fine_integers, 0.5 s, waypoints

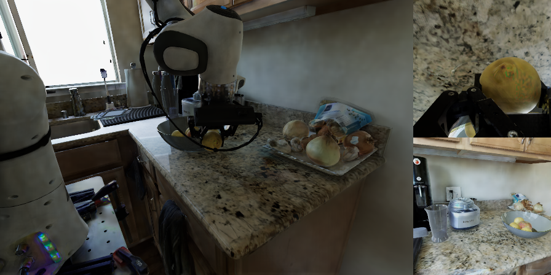R 424 -15 98, 13 35 -93, -89 46 5, 58. Camera 105 -472 333, 51 78 -36, 82 -57 -5
42368,-1519,9849,-14565,24245,3421,5829

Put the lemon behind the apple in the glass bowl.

41129,1904,14703,-13266,25360,2862,1839
